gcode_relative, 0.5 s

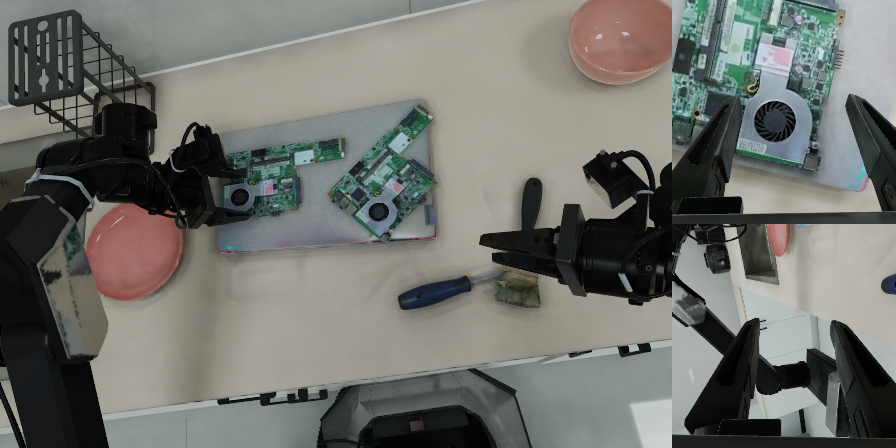R 279 -139 199, 39 84 -37, -17 -33 -93, 40. L 474 182 65, 9 -60 -79, -99 -17 2, 65. Camera 143 -42 720, 36 12 -93, -15 -97 -18

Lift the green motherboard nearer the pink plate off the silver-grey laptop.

T1 G91 G1 X0.0 Y0.0 Z0.0 A0.0 B0.0 C0.0 S40.1
T2 G91 G1 X3.9 Y9.8 Z-8.5 A0.2 B0.0 C-1.3 S65.8
